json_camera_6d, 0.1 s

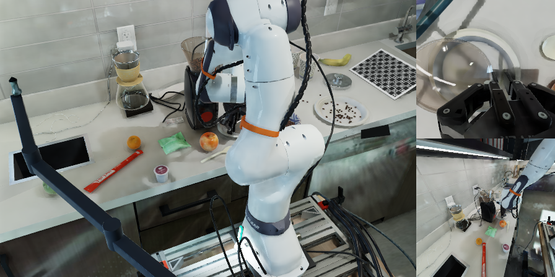R 90 -33 1525, -1 71 70, -58 57 -59, 17. Camera 966, 0 -77 -64
{"arm": {"position": [0.090, -0.033, 1.525], "rotation": [0.815, 0.413, -0.407, -0.580, 0.565, -0.587], "gripper": 0.017}}

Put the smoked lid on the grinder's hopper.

{"arm": {"position": [0.095, -0.031, 1.530], "rotation": [0.815, 0.406, -0.413, -0.579, 0.560, -0.592], "gripper": 0.035}}
